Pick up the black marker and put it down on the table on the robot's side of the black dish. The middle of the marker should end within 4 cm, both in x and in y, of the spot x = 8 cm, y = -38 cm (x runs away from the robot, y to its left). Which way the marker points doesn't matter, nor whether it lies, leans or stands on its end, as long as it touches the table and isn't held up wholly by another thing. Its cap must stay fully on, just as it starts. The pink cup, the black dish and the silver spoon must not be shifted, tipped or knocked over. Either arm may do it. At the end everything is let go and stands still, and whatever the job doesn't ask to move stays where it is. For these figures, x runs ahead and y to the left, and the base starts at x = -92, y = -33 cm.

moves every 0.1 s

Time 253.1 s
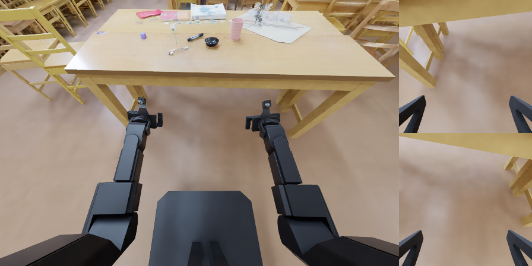C560 R571631351508553584599485500099e577607233 L434627353489551586599516503099e430606235

R496495500498495498500 L500497499 B500500503
R495491501497491495500 L504495497
R493481504497486492500 L504488495501501500500
R495476506497484491500 L504481494503501500500
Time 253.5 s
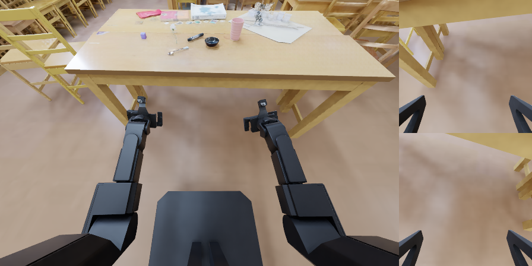C560 R567630350501559581597481513099e581606234 L434625353489551586599516503099e430606235

R495472508498484491500 L503481491503501499500
R493473506498484491500 L501484490
R491475505497484491494 L499483490502500500500
R492475505497484490494 L500480491
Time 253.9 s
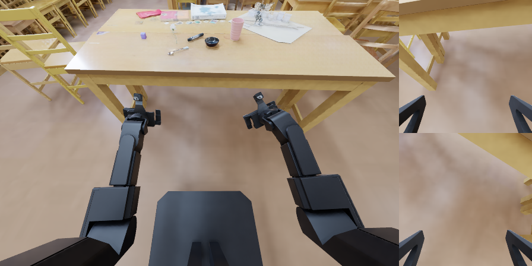C560 R562622351489566574587471540095e591601241 L435618351489548587599515504099e430606232

R492475507497483491495 L500482490502500500500
R492476507497483491500 L500482491
R493477507497484490500 L499482491502501500500
R491478506496484491500 L499482490
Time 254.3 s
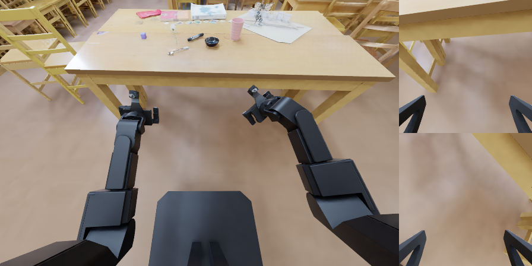C560 R556614351480573565570465562092e598595251 L434611348489545588599515504099e429606230

R490479507496484491500 L499482490502500501500
R492480508496484491500 L500482490
R492483507496484491494 L501482490502501500500
R494486507495485491494 L500482490503501500500
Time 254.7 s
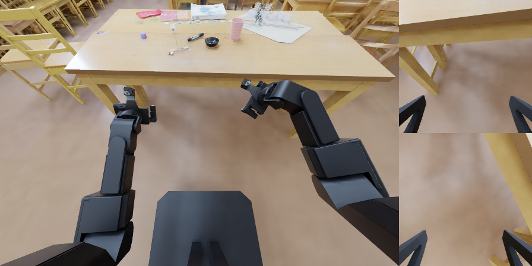C560 R550607352475579556551462577089e601588262 L434605346489543589599515504099e428606229

R493487507494485491495 L499483490
R492486509494486491500 L500483490502500500500
R492486510494486491500 L500481491
R491487509494485491500 L500483490502501500500
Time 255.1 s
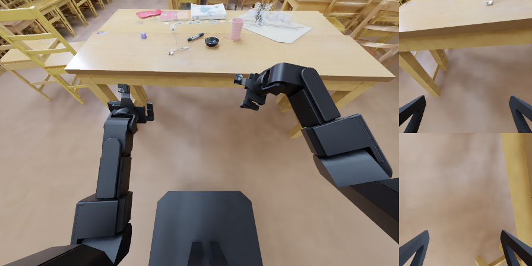C560 R545601354474586543526464589084e602580275 L434599344489541591599515505099e428606227

R489489509494485492500 L500482490
R489490510494485492500e501461535 L499483489502500501500
R485491510494485492495e499457537 L500482490
R489490510494485490495 L501483490502501500500
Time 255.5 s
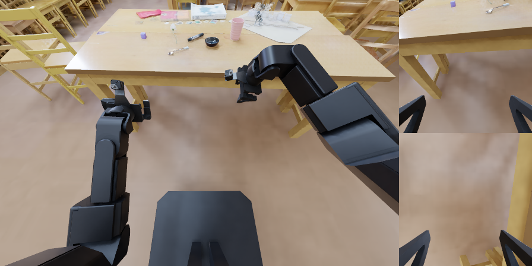C560 R538596356476593528496470595081e599564290 L434592341489538592599515505099e427606226

R492491510493486491495 L500482491
R488493511493486491500 L499482490502500500500
R482493510493485492500e479453534 L500481490
R483492511494485492500e477449533 L501482490502501500500
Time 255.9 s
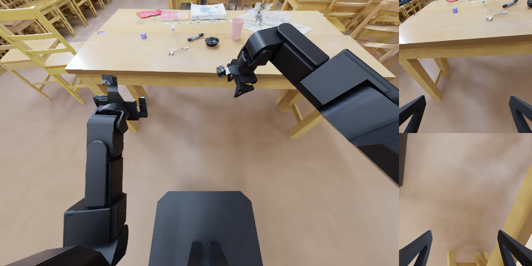C560 R532593358483597515471480593077e592550302 L433585338490536593599514506099e426605226

R491492513495486488500 L501481491
R487494512494488491500 L499483491502500501500
R488499506495493495500 L500487493
R493498507496495496494e479477512 L501489494
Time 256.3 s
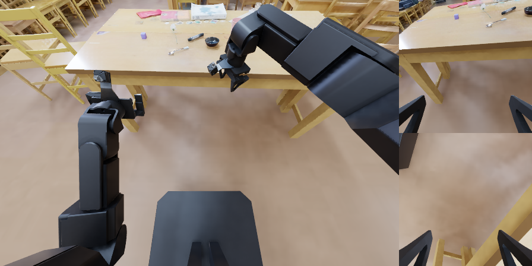C560 R525591361490599507453489587076e581537311 L433580336490534593599514506099e425605226

R497497507496494496494e480472511 L501491494
R498493510498494494500 L500489495502501501500
R492493507498494496500 L500489495
R498497504499497496500 L500493496
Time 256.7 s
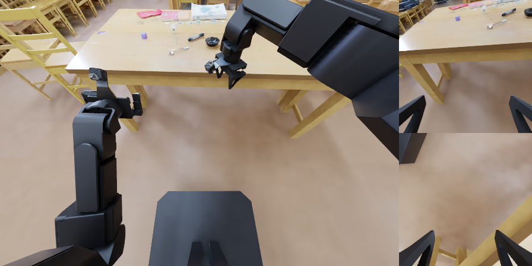C560 R524589363495600503444495583071e574526315 L433577335489533594599515506099e424605226

R500497505499497496500 L501493496
R497498503497496498500 L501493496
R496494506500495495500 L501491496501500500500
R495493506500496496500 L501492497
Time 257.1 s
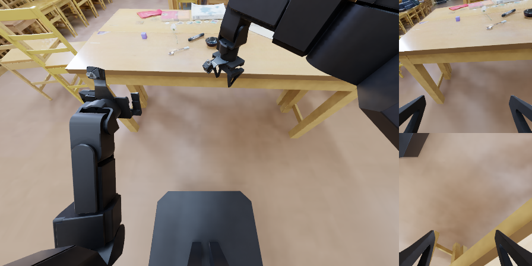C560 R522589364499600500439499579071e567519316 L433576334489533594599515506099e424605226

R498497503e488486501 L501495497
R503499503 L501497498
R503498502 L501497498
R502498501 L501497498
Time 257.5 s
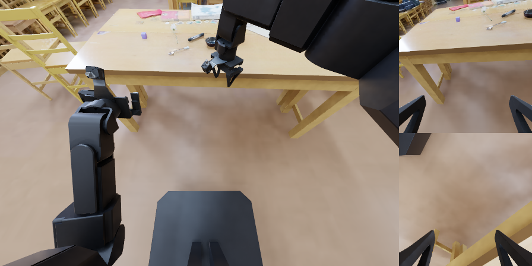C560 R522589364501600499438501578071e565517316 L433576334489533594599515506099e424605226

R502498502 L501497498
R501498502 L501498499
R502498502
R502499501
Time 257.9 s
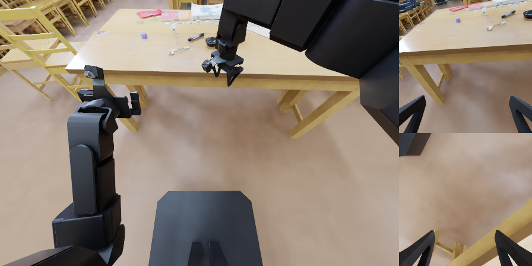C560 R522588364501600499439501579071e564516317 L433575334489533594599515506099e424605226

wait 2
B505501500
B510503500
B515504500
B518505500
B520505500
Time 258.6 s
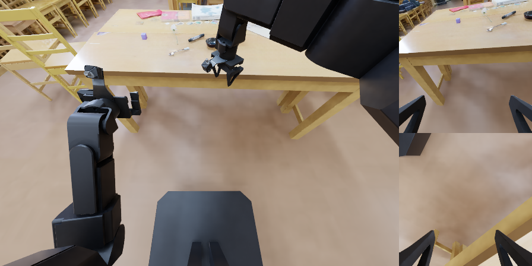C560 R522588364501600499439501579071e565516316 L433575333489533594599515506099e424605226

B520506500
B520506500
B520506500
B520506500
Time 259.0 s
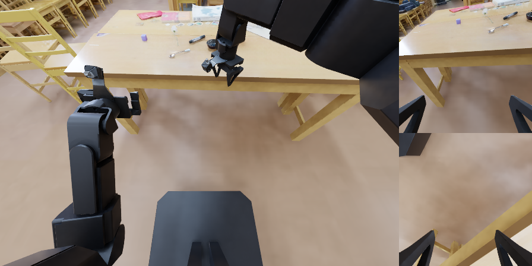C560 R522588364501600499439501579071e565516316 L433575333489533594599515506099e424605226

B520506500
B520506500
B520505500
B519505500
